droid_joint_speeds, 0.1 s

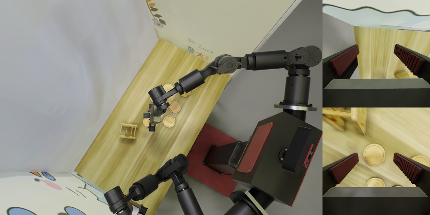R joints 6 99 -11 -27 105 64 31, 521 75 48, 20 11 -97, 49 -87 0, 86. L joints 6 106 -140 -106 87 141 -32, 369 486 192, 0 4 -100, 100 4 0, 86. Camera 340 247 1478, 11 -19 -98, -87 -49 0

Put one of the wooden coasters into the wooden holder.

[0.00, 0.00, 0.01, 0.02, 0.00, 0.01, -0.02, 0.00, 0.00, 0.00, 0.00, 0.00, 0.00, 0.00, 0.00, 0.00]
